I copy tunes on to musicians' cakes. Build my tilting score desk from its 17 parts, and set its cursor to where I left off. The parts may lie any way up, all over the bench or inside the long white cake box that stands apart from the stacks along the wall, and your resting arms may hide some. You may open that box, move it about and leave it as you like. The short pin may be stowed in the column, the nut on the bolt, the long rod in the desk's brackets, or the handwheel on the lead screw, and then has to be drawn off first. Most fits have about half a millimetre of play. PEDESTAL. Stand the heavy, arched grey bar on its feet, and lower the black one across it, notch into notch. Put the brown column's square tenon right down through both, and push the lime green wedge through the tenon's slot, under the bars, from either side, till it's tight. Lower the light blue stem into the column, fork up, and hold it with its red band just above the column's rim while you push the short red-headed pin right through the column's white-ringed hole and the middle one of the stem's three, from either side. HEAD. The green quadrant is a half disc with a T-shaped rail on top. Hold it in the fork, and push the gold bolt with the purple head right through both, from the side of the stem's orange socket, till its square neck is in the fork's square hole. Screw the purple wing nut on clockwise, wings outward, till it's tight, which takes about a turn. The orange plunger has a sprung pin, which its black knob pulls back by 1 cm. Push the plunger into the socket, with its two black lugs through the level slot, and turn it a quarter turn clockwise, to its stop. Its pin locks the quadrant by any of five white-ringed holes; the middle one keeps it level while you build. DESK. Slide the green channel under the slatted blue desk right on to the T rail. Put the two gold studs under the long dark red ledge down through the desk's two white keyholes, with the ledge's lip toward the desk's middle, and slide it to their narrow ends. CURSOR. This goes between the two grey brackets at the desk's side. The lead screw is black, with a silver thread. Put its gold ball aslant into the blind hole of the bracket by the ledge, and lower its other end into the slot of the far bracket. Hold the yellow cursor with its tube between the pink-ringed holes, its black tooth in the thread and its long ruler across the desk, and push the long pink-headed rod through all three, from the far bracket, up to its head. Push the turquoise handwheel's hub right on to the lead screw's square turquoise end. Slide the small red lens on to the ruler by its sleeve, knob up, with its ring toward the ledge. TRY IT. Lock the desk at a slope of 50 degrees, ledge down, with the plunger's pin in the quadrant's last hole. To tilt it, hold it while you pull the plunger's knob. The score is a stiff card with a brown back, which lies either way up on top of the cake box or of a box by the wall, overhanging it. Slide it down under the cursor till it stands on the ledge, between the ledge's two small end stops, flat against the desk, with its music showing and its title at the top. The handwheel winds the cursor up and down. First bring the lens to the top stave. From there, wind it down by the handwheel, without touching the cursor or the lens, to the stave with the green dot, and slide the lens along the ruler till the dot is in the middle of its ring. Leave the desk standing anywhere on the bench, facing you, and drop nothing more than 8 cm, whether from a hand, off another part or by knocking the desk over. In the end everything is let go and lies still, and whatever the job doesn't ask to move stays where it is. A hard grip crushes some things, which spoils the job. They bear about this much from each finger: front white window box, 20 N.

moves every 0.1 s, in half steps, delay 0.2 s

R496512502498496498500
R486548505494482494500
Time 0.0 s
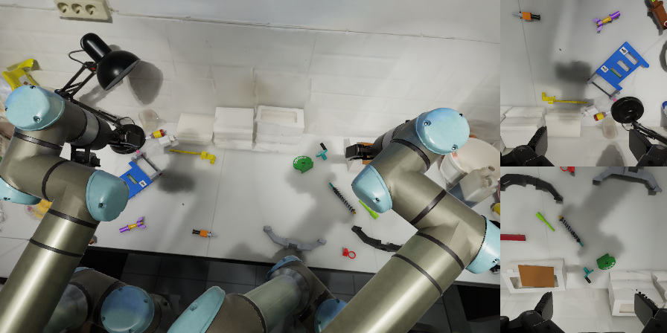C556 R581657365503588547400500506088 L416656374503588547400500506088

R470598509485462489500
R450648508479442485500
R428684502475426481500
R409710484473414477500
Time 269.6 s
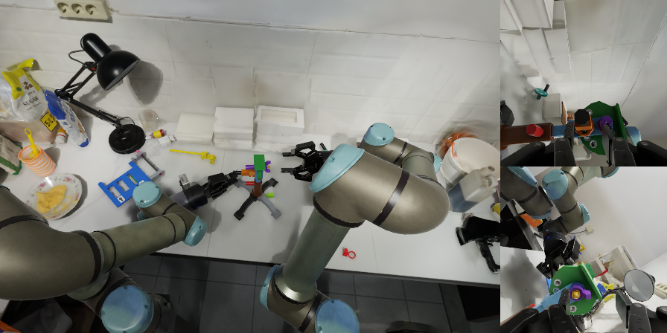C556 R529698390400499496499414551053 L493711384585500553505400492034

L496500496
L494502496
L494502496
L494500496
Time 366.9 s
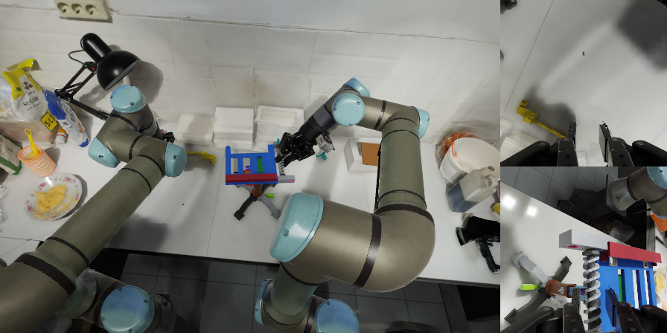C556 R527694387438574474425434493029 L428702399498598520408506460027

R506494502
R510490503
R518478507
R525474511
R533438514
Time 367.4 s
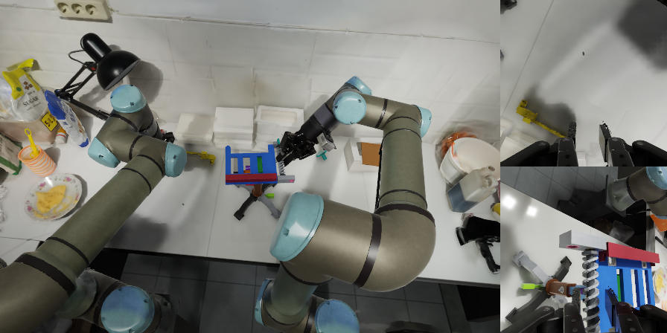C556 R529692387438574474425435493030 L428702399498598520408506460027

R535412514
R524430509
R510474503
hold
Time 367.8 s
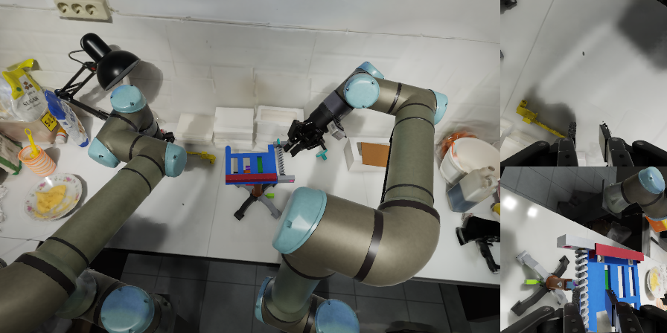C556 R534679390438574474425435493030 L428702399498598520408506460027

hold
R506506502
R520518509504502498500
R545536518508504496500
R569554525514506491500
R590566530517508489500
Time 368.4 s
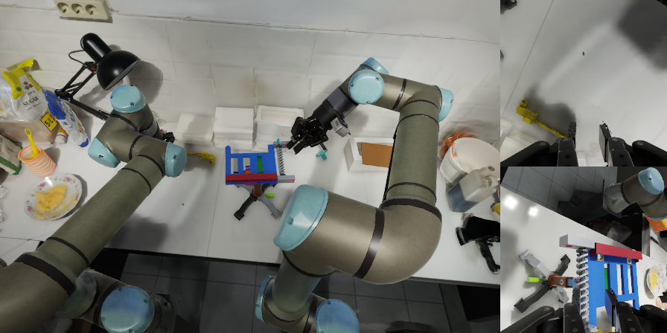C556 R537682391439575477424436492030 L428702399498598520408506460027

R608580531519510487500
R626590530521510483500
R641598523521512481500
R651604515523514477500
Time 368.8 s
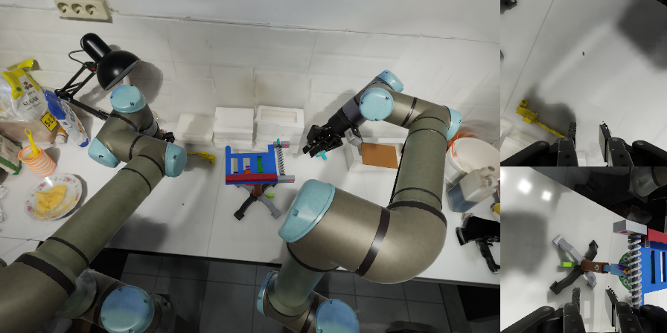C556 R556696397444582489418443490030 L428702399498598520408506460027

R658604504523516477500
R662600492523516473500
R661594480521516471500
R657592468518516469500
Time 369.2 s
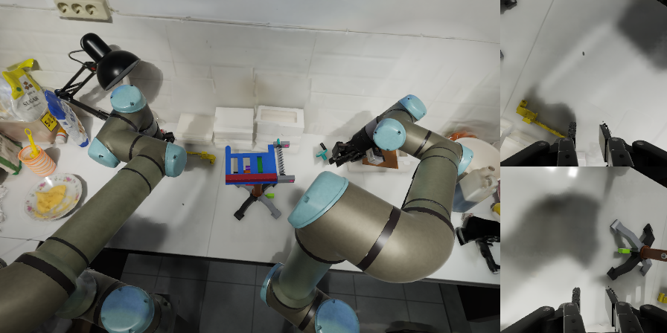C556 R585715398457590507410458490030 L428702399498598520408506460027

R650582457516516469500
R640574449515516471500
R625564442511516471500
R611554440509514474500
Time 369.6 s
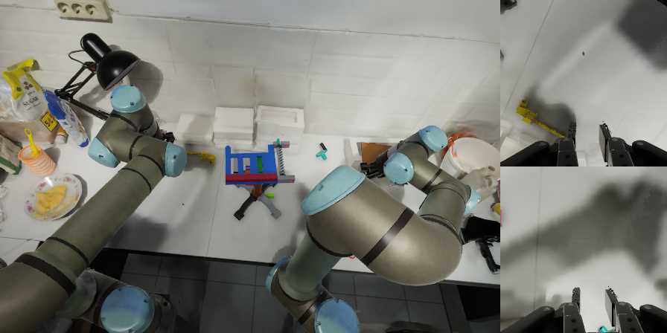C556 R613731391477595521403477496030 L428702399498598520408506460027

R595546439507514476500
R579536444507512480500
R562528451505510482500
R546520462503506486500
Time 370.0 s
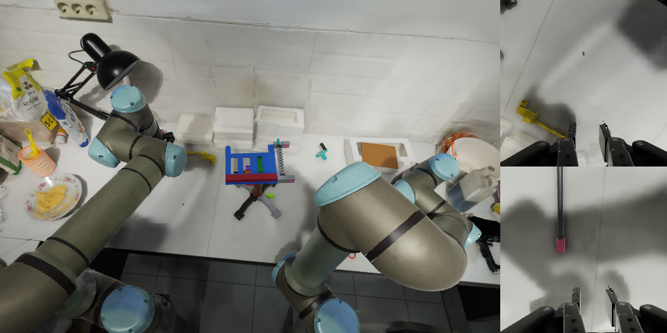C556 R631740381494596527400493505030 L428702399498598520408506460027

R527512477502504492500
R511504489
R502500496
hold
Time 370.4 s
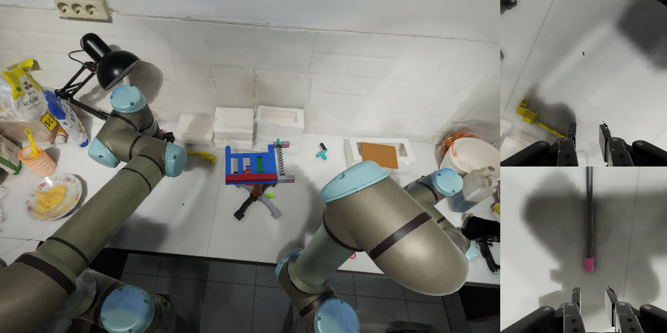C556 R637743376501596528400499508030 L428702399498598520408506460027

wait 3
R500512496
R500524494
R500532492
R500524494
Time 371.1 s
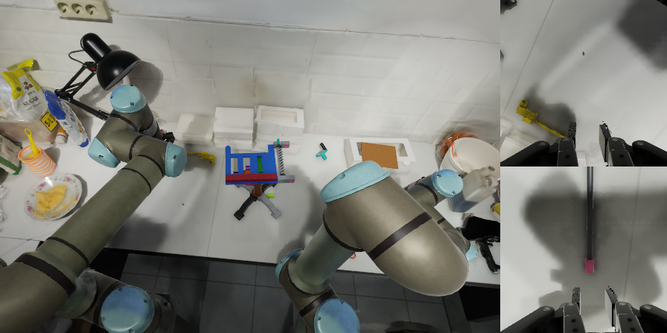C556 R637745375501596528400499508030 L428702399498598520408506460027

R500524494498500498500
R500528494
R500534492
R498526494
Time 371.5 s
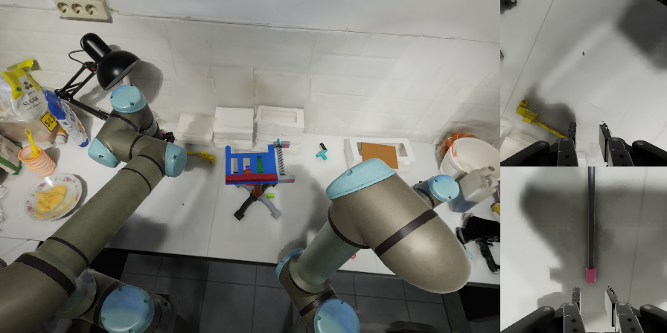C556 R637749374502596528400500508030 L428702399498598520408506460027

R500524500
R500526506
R500528508
R498524506
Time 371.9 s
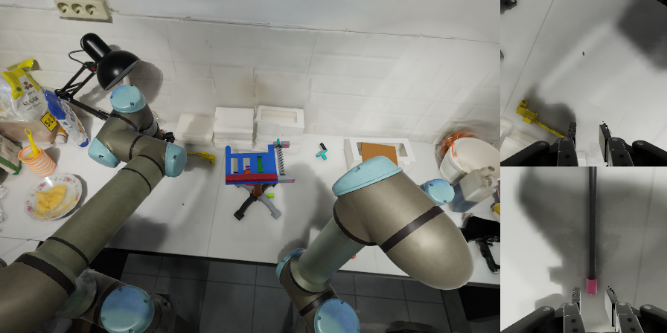C556 R637754373502596528400500508030 L428702399498598520408506460027

R498520506
R498518504
R500514504
R500510502
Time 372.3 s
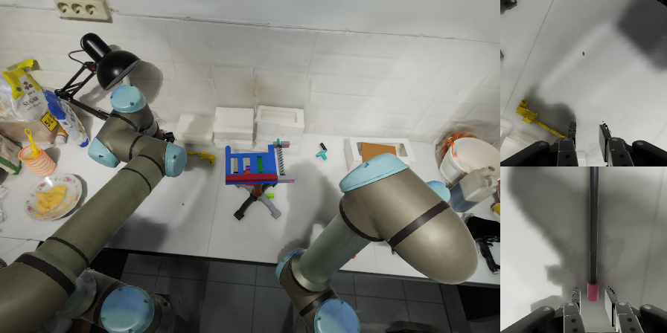C556 R637758374502596528400500508030 L428702399498598520408506460027

R500506504
hold
hold
R500500500500500500471
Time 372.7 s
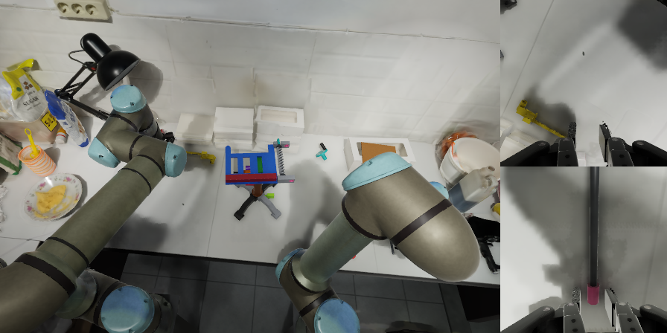C556 R637759375502596528400500508030 L428702399498598520408506460027

R500500500500500500471
R500500500500500500471
R500500500500500500488
R500500500500500500488
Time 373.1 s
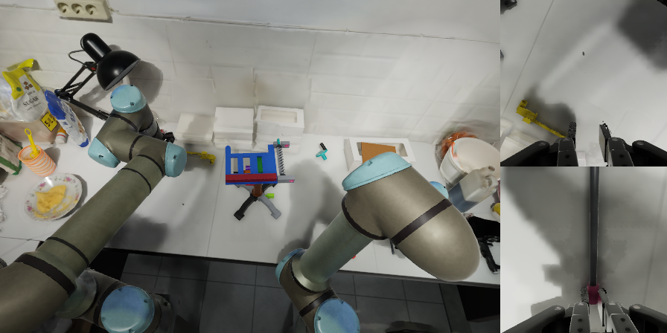C556 R637759375502596528400500508012 L428702399498598520408506460027

R500500500500500500488
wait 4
R500492500
R500482500
R500460500
R500446500
R502436502
R500436500
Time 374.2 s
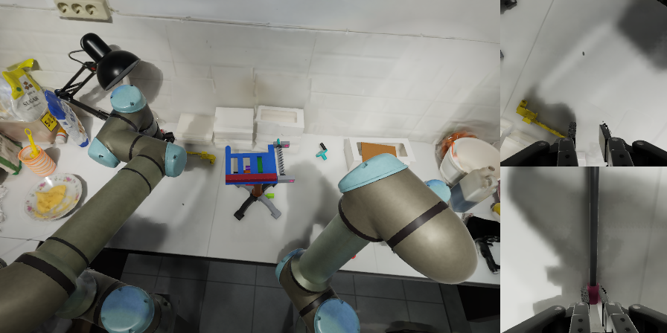C556 R637753375502596527400500508012 L428702399498598520408506460027

R500458500
R500482500
hold
hold
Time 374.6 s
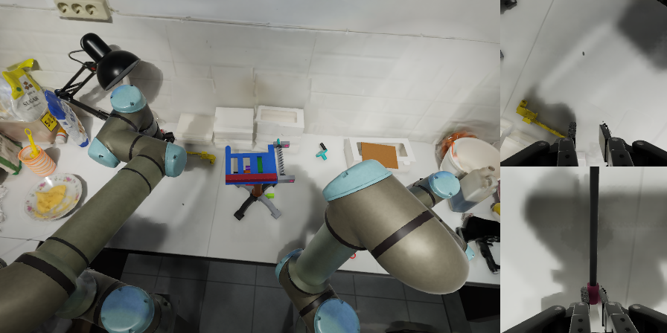C556 R637745375502596528400500508012 L428702399498598520408506460027

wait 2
L504510500498496498500
L510522500494492496500
L514530499492490494500
L514532497492490492500
L514528499494488492500
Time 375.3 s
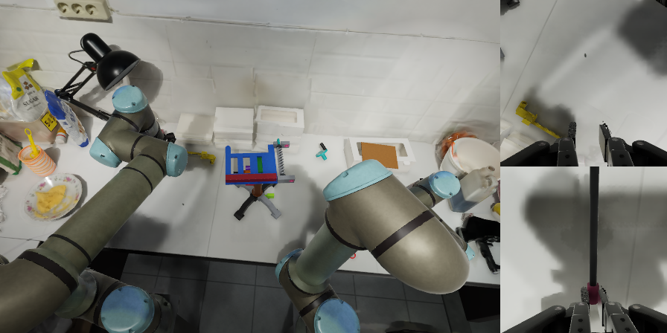C556 R637745375502596528400500508012 L429705399499599517410506457027

L512530499494488492500
L510530502494490494500
L510530503494490494500
L510530507494490494500
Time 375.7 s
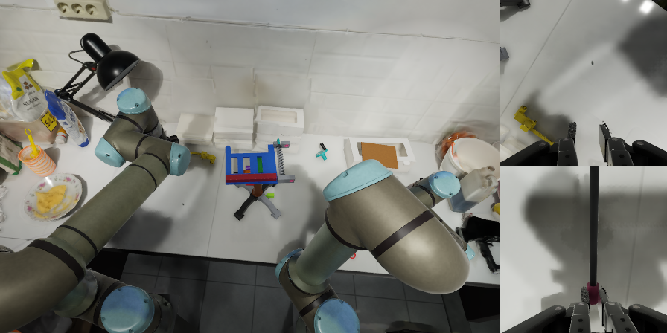C556 R637745375502596528400500508012 L431710399503599513414509450027

L510532507494490494500
L508532508494490492500
L510530507494490492500
L506522506494492494500
